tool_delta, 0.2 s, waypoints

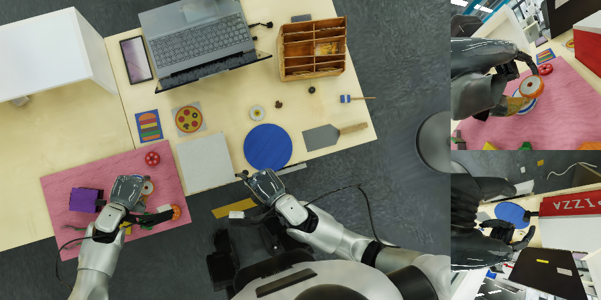R 69 1166 -48, -34 94 7, -53 -25 81, 70, tips 23 94 133, 19 170 137, 2 107 74, -20 110 78, -39 109 74. L -256 1207 -54, 6 100 0, -6 0 -100, 50, tips 55 -105 119, 62 -161 129, 28 -105 68, 7 -114 72, -12 -119 68. Camera 1263, 0 100 6, 100 0 0

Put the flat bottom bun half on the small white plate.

R500500500500500500503t500500500i500500500 L465501513500500500482t500501500
